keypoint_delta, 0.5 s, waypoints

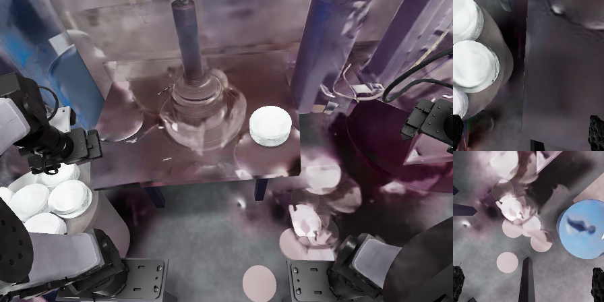R 376 374 271, 22 93 28, 78 0 -62, 94. L -360 486 333, -14 93 34, 95 2 33, 93. Camera 561, -1 81 58, 100 2 0

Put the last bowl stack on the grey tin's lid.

R500500500496500503504500497 L673456515561502423549506563
